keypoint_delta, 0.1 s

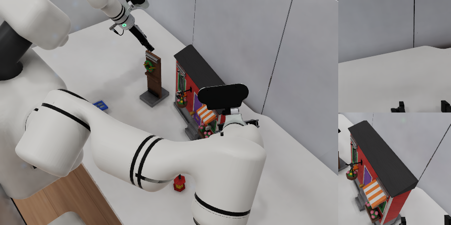R 172 740 645, 22 66 71, 97 -25 -7, 62. L -81 892 1178, 41 84 35, 45 14 -88, 62. Camera 989, 0 73 68, 100 0 0

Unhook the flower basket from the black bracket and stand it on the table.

R478500506492516481494526480 L488487488481511474490517480
